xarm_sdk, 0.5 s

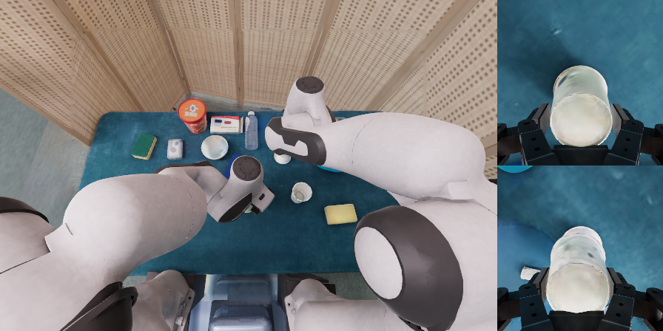R 555 -150 129, 3 -1 -100, -80 60 -3, 54. L 334 -2 71, 0 0 -100, -81 58 0, 60. Camera 150 -13 871, 37 1 -93, 6 -100 1
right.set_servo_cartesian([555.1, -150.1, 128.7, -178.4, 0.5, -126.6])
right.set_gripper_position(537)
left.set_servo_cartesian([333.7, -2.3, 70.5, 179.8, 0.1, -125.6])
left.set_gripper_position(603)

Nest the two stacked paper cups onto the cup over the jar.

right.set_servo_cartesian([509.4, -168.9, 208.6, -180.1, 0.2, -124.9])
right.set_gripper_position(143)
left.set_servo_cartesian([332.5, -2.3, 80.5, 179.9, 0.1, -125.6])
left.set_gripper_position(779)
